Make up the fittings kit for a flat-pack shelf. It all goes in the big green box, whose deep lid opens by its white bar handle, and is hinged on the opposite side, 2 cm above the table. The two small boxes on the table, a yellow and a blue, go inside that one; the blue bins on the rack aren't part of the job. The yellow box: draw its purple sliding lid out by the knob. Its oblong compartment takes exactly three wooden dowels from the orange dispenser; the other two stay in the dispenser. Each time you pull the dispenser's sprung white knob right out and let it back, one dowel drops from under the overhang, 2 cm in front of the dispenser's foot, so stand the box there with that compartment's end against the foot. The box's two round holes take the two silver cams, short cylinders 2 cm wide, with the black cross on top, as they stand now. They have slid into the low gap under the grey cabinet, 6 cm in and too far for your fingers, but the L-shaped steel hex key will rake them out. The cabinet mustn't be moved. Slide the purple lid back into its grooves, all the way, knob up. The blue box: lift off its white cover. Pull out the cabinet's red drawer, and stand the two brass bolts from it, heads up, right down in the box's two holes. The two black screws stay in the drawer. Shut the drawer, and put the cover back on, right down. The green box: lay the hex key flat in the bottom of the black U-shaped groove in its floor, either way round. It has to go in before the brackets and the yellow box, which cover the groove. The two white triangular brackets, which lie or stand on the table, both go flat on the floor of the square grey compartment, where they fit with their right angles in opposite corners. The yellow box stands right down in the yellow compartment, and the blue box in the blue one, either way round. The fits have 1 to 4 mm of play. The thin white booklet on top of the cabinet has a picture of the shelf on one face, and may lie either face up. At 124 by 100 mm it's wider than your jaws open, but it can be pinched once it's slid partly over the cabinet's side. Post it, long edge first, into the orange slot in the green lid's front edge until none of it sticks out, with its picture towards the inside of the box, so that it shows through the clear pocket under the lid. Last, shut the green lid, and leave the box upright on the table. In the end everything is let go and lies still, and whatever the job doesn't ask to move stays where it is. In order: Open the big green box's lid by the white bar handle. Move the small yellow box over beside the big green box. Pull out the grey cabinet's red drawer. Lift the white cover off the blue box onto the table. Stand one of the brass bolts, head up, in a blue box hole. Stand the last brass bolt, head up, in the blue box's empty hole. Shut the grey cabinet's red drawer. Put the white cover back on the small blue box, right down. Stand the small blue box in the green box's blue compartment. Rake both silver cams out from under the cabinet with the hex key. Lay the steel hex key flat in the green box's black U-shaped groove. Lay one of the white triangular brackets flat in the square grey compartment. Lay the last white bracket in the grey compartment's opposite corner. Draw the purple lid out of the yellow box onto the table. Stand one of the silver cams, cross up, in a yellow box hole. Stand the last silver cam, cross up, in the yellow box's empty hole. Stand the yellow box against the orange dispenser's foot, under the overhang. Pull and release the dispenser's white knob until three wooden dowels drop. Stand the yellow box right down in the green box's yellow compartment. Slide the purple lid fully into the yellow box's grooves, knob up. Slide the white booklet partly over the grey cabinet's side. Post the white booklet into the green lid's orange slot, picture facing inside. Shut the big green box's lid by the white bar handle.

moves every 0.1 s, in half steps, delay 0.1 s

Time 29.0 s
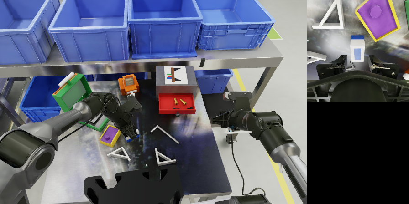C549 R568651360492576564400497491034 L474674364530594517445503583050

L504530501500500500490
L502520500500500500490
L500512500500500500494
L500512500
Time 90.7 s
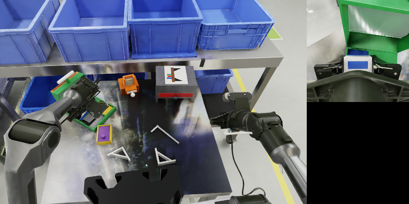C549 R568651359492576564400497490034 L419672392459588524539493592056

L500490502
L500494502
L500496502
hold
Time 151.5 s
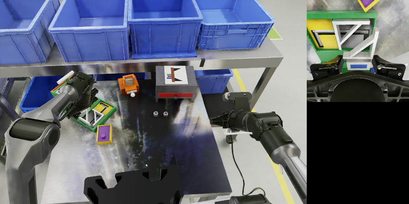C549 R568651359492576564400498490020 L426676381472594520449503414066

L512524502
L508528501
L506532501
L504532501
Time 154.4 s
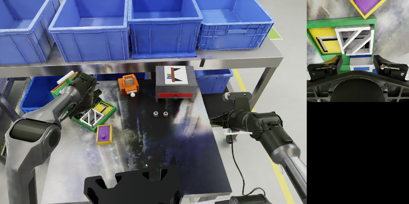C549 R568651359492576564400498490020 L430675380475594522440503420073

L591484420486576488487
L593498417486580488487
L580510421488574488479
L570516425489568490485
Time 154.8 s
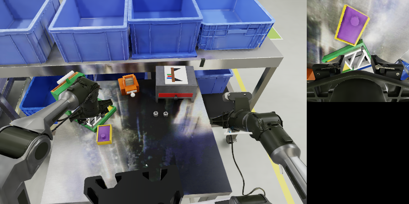C549 R568651359492576564400498490020 L440671366488597520414500450057

L554518435493554491480
L544516446495546493487
L534514463497532493493
L528512474497522493500
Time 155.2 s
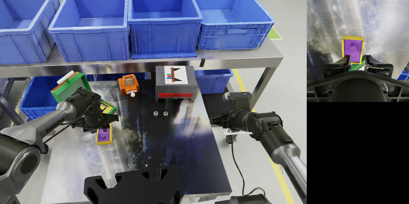C549 R568651359492576564400498490020 L445672355496598518402500479035

L520510487499512492500
L517508494499506492500
L516508500499502494500
L514508502499500494500
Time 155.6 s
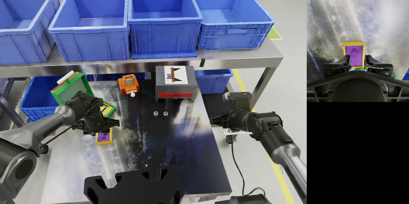C549 R568651359492576564400498490020 L446673353498598518401500487034

L514508502499498494500
L514508502499498494500
L512508502499498494500
L508506501
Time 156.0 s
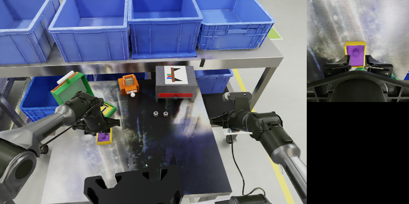C549 R568651359492576564400498490020 L447673353499598519401502486034

L504506501
L500504500
hold
hold
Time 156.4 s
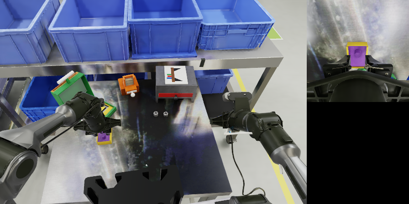C549 R568651359492576564400498490020 L448673353501598518401503486034

hold
L500512502
L500524502500502500500
L498528502
L498528502498504500500
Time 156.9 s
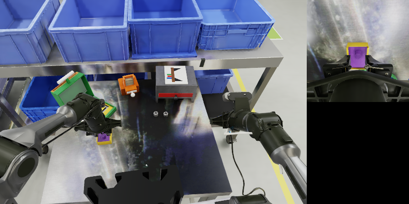C549 R568651359492576564400498490020 L448676353501598518401503486034

L498516502500502500490
L498508500500502500490
L498502500500500500495
hold
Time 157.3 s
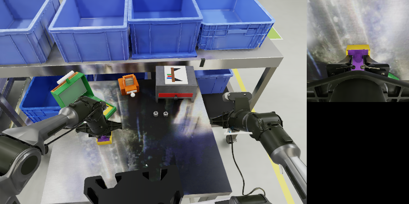C549 R568651359492576564400498490020 L448678354501598518401504488025

hold
hold
L498500500500500500475
L498500500500500500475
L498500500500500500485
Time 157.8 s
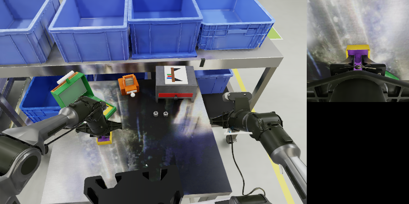C549 R568651359492576564400498490020 L448678354501598518401504488016

L498500500500498500485
L498500500500498500485
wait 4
L503502480
L506506462498500500490
L507508442
L511510429
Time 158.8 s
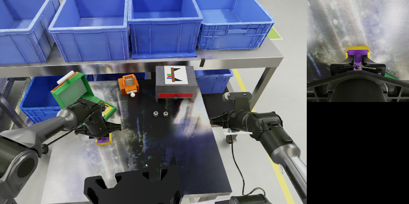C549 R568651359492576564400498490020 L448678351502598519401504488016

L511512423495500503490
L512512421495500503490
L509514423493500503490
L508514420493500503490
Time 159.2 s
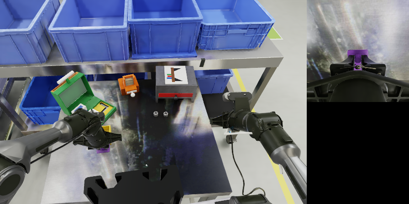C549 R568651359492576564400498490020 L450678340502598519401505487016

L508510434
L508504449498500502490
L504504470
L502500488
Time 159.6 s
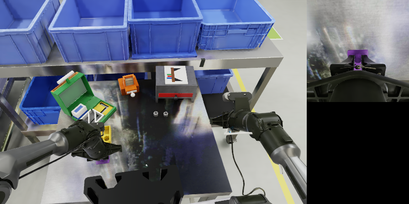C549 R568651359492576564400498490020 L451679330502599517401505487016

hold
hold
hold
hold
hold
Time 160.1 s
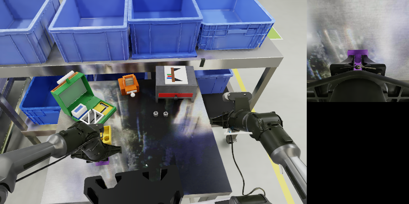C549 R568651359492576564400498490020 L451679329502598517401505487016

hold
hold
hold
hold
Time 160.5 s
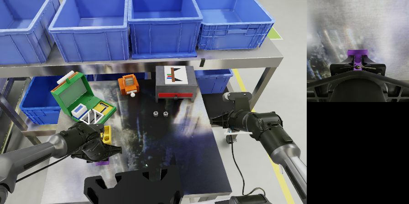C549 R568651359492576564400498490020 L451679329502598518401504487016

L509488497
L515474496
L548478505
L579484516500496500490
L607498518
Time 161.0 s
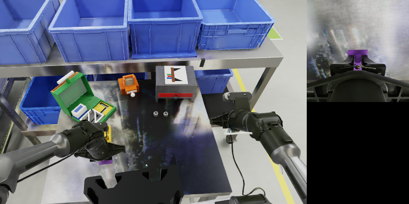C549 R568651359492576564400498490020 L456677330502598518401504488016

L619508516498492500490
L610514506498492500490
L595516498498492500490
L568516494500494502490
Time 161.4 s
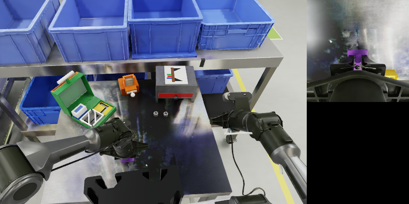C549 R568651359492576564400498490020 L476680332502598518401505485016

L549514495
L527512498
L514510500
L506500503
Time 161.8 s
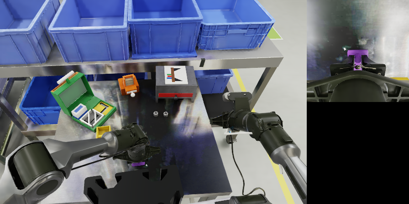C549 R568651359492576564400498490020 L484684331500599517401503483016

hold
hold
hold
R486502512498492500500 L502500500500500500514
R472502524496484497500 L500500500500500500513
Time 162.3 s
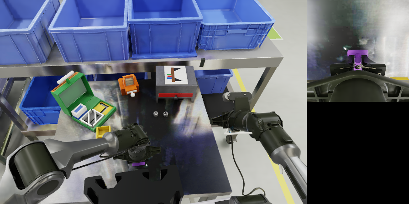C549 R568651359492576564400498490020 L484684331500598518402503483017

R442504552492466497506 L500482500500500500510
R416502575491454495506 L500458502
R381516594491438495506 L500434498
R357526602491430495500 L497414493
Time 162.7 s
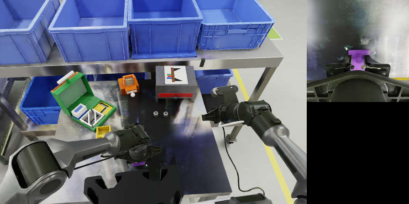C549 R558654368483581556404499472026 L485684332500598518402503483027

R346540596492428497505 L460408512503500494500
R344546586496430499500 L425410531506500489500
R360552568498440502505 L377418553512498486500
R377552555500448502500 L342428559516498486500
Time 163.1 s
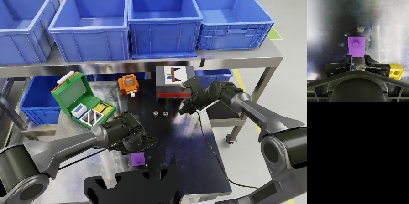C549 R535665384466586539422498437032 L479671335504598521402508482027

R401546540502460502500 L325436551524496489500
R418538532504466503500 L322440544530498490500
R440518521504476503500 L318444526535496495500
R456500514505484505500 L318446511538496500500
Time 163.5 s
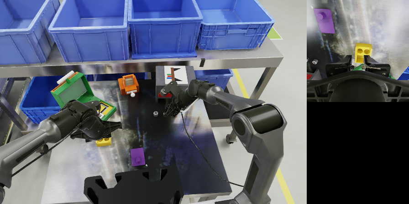C549 R521678390461588528437497422034 L453663343507595530403514479027

R473478506505492507500 L325450494541494508500
R484464502507496507500 L335454484543492512500
R488458500505498507500 L357460469538492518500
R490456499505498507500 L377466459533492521500
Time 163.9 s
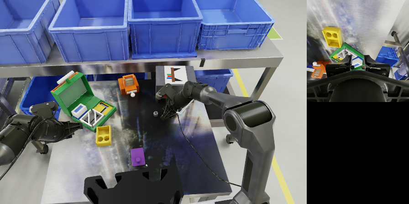C549 R517684392460588525443497418034 L420656341501587550404514477027

R490456497505498507500 L403472459527492522500
R493458495505498507500 L421478462521492519500
R493462495503498507500 L445482476518494515500
R495470495 L462486486514496512500
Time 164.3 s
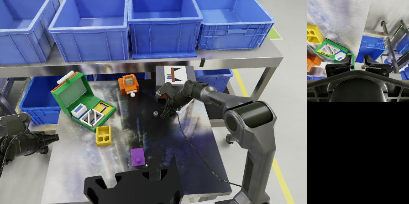C549 R516681393459587526443498418034 L404652331489580558404506474027

R497484495 L478488501511498508500
R500494498 L488490510510500503500
L491492517508500501500
L493494517508500501500
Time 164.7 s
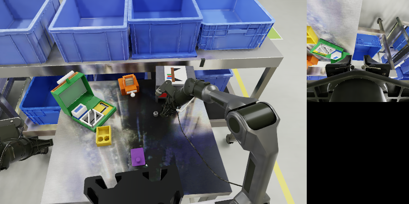C549 R515678392457586526444497417034 L401652328486579560404502474027

L495492518508500499500
L495492518508498499500
L496494516506498499500
L496498512
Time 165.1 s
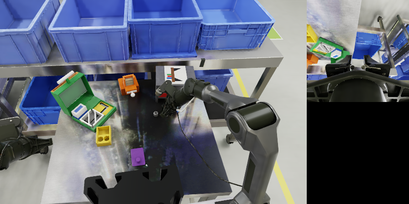C549 R515678392457586526444497417034 L401651330485577562403502474027

L499500508
hold
hold
hold
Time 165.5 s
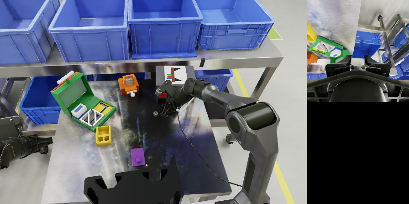C549 R515678392457586526444497417034 L400651331485577563404503474027

hold
R502512500
R504522501
R504534503
R504546503
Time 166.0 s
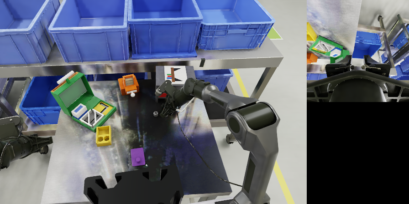C549 R514678392456586526445497417034 L400651331485577562404503473027

R504548503
R502544502
R502530500498504498494
R504522499498504498494
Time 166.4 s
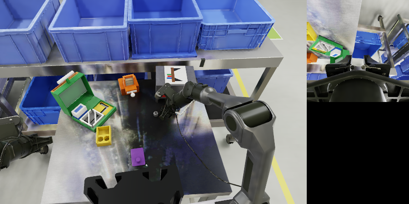C549 R514683393456586526444497417033 L400651331485577563404503473027

R505518497
R505518497
R505516497
R505516497
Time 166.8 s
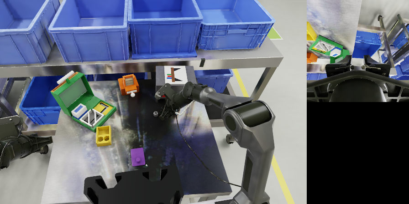C549 R514683393456586527444497417029 L400651331485577563404503473027

R505514497
R504510499
R502504498500500500472
R502502500502498500472
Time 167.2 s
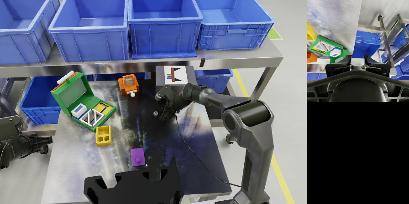C549 R515685393457586527443497418024 L400651331485577563404503473027

R500500500502498500483
R500500500500498500483
R500500498500500500483
hold
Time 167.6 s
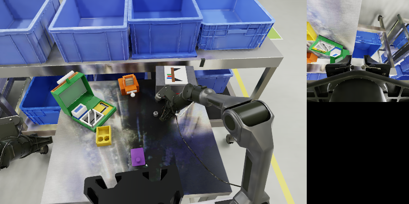C549 R515685393457586527443497418018 L400651331485577563404503473027

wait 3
R502482498
R504464499
R493440491500498500490
R480418485500494502490
R421420476504480503490
R366434464503468505490
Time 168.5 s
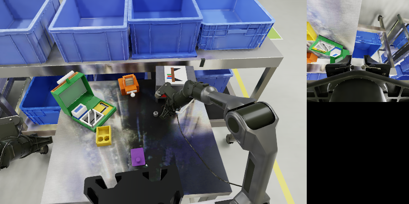C549 R515680391457587525444497417018 L400651331485577563404503473027

R322452443503460505490
R306466429502458502490
R313476414502460502490
R322476405502462502490
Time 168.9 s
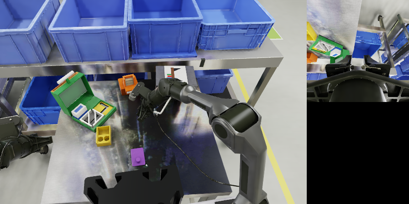C549 R485673382451586516466497406018 L400651331485577563404503473027

R350478405502466502490
R372480408502470500490
R404488423502478500490
R425494436502482500490
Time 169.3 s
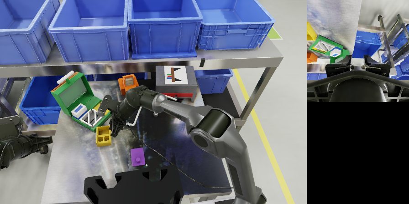C549 R460673365449586504486497401018 L400651331485577563404503473027

R453502463502490500490
R474508484
R488496500
R491486507503502505490
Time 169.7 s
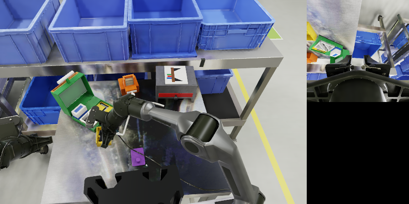C549 R453677357451587500493496400018 L400651331485577563404503473027

R493480509503502505490
R493478509503502505490
R493478509505502507490
R493474509505502507490
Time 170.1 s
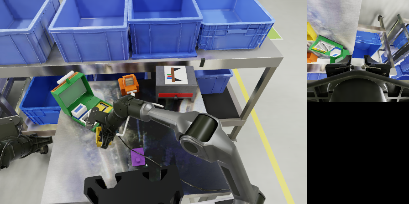C549 R453678357452588499493495400018 L400651331485577563404503473027

R493476509505502507490
R495478505
R495480505
R497486504
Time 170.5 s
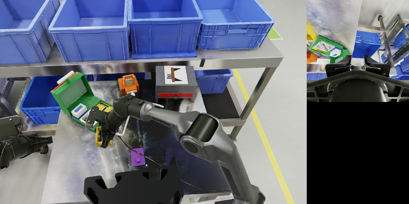C549 R452677358450587501492496400018 L400651331485577563404503473027

R500492502
hold
hold
hold
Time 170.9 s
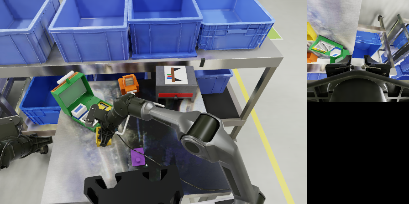C549 R452675358449586502492497400018 L400651331485577563404503473027

hold
R506504503
R511504506
R511504506
R511512506
R510520503
R508520501
